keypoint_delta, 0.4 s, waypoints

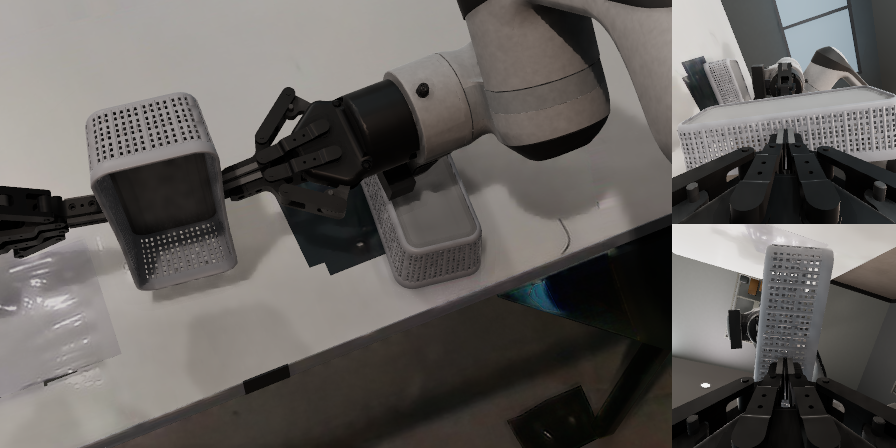R -82 693 497, -91 5 -41, 40 26 -88, 1. L -208 688 463, 98 3 22, 9 -96 -26, 1. Camera 859, 0 84 55, 100 0 0

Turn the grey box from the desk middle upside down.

R477488516530547452533556471 L507504515502544460500529470
